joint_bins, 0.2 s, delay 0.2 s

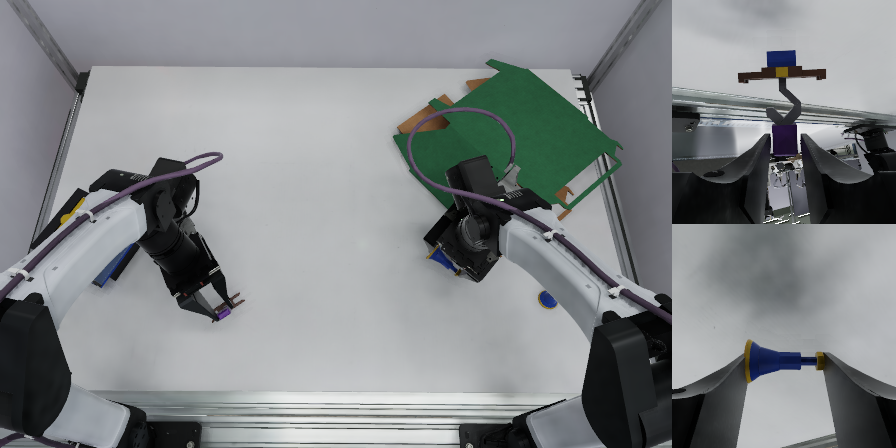R joints 17 94 62 -44 8 57, 302 -207 70, 26 -8 -96, -64 -76 -11, 61. L joints -13 96 66 -69 19 -43, 203 179 102, -22 -30 -93, 55 -83 13, 20. Camera 1 -7 860, 42 0 -91, 1 -100 0

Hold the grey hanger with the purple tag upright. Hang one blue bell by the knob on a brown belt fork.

128 132 123 137 129 129 60 125 140 135 122 142 125 0
